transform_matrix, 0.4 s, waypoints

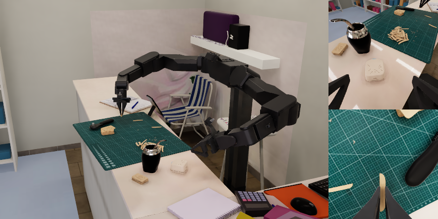R 573 -189 54, 13 35 -93, 94 -35 0, 7. L 397 493 126, 58 -69 -43, -77 -64 0, 99. Camera 982 1689 772, -32 -88 -34, -94 34 0
right matrix: 0.329 0.935 0.130 0.573 0.869 -0.354 0.347 -0.189 0.370 -0.001 -0.929 0.054; gripper: 0.007
left matrix: 0.278 -0.767 0.579 0.397 -0.328 -0.642 -0.693 0.493 0.903 0.002 -0.430 0.126; gripper: 0.099

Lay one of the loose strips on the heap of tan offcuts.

right matrix: 0.357 0.923 0.145 0.552 0.857 -0.385 0.342 -0.038 0.372 0.002 -0.928 0.087; gripper: 0.002
left matrix: 0.278 -0.766 0.579 0.397 -0.328 -0.643 -0.693 0.493 0.903 0.003 -0.430 0.126; gripper: 0.100
